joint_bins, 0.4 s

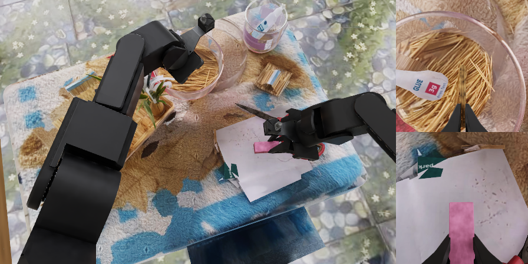R joints -48 28 63 -60 -25 63 22, 453 -115 41, -3 56 -83, 100 7 1, 19. L joints 55 -3 -28 30 19 -37 -58, 627 71 79, 25 -29 -92, -76 -65 0, 4. Camera 196 37 820, 35 2 -94, 1 -100 -1

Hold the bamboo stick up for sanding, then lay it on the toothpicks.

129 126 129 132 134 128 122 0 131 132 124 111 123 128 142 0
